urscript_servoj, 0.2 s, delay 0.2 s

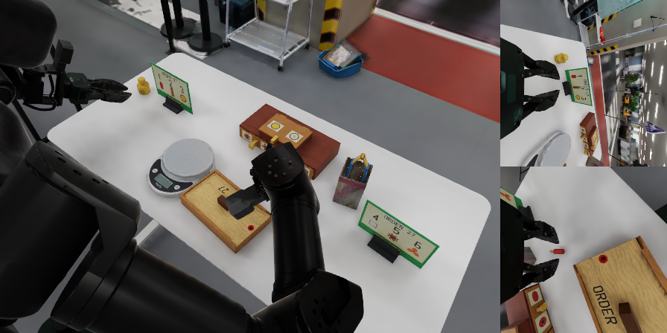R joints -32 -47 49 -99 60 -18 77, 459 -258 22, 27 -15 -95, 50 87 0, 42. L joints 34 49 17 -114 44 17 -11, 445 383 106, 84 -27 -47, -31 -95 0, 29. Camera 5 -475 805, 50 41 -76, 64 -77 0
servoj([-0.5615, -0.8198, 0.8511, -1.7304, 1.0458, -0.3209, 1.3497]) # right
rq_move(142) # right
servoj([0.5972, 0.8574, 0.3053, -1.9826, 0.7739, 0.2943, -0.1945]) # left
rq_move(176) # left

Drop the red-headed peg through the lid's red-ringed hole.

servoj([-0.5702, -0.8060, 0.8619, -1.6950, 1.0579, -0.3346, 1.3294]) # right
rq_move(255) # right
rq_move(174) # left
